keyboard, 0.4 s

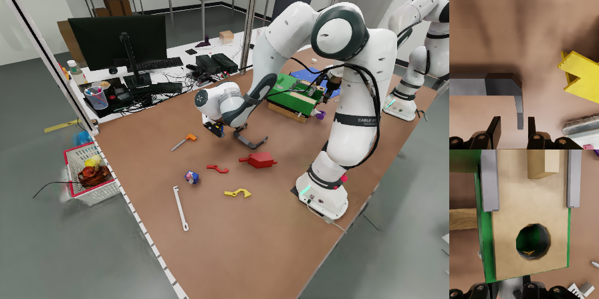R 697 656 1069, 19 95 26, 55 -32 77, 28. L 102 679 796, 46 76 46, -71 0 70, 32. Camera 752, 5 74 67, 100 -7 0

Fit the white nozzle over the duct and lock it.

R> d2 k12 j8 x28
